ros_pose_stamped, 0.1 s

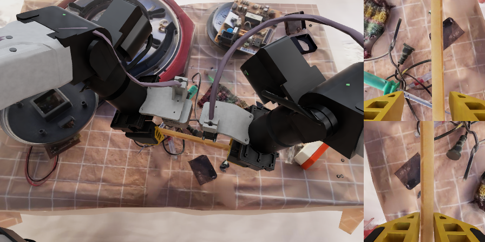R 216 -78 107, 8 35 -93, 98 -22 0, 11. L 258 59 111, -8 -47 -88, -98 21 -3, 42. Camera 54 3 556, 43 4 -90, 5 -100 -2
right_pose: {position: {x: 0.2161, y: -0.0779, z: 0.1075}, orientation: {x: -0.768, y: -0.614, z: -0.143, w: 0.117}}
right_gripper: {position: 0.0109}
left_pose: {position: {x: 0.2584, y: 0.0587, z: 0.1113}, orientation: {x: 0.605, y: -0.757, z: 0.165, w: 0.183}}
left_gripper: {position: 0.0416}

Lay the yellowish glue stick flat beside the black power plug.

right_pose: {position: {x: 0.2161, y: -0.0779, z: 0.1075}, orientation: {x: -0.768, y: -0.614, z: -0.142, w: 0.117}}
right_gripper: {position: 0.0056}
left_pose: {position: {x: 0.2492, y: 0.0633, z: 0.1012}, orientation: {x: 0.609, y: -0.756, z: 0.149, w: 0.189}}
left_gripper: {position: 0.0332}
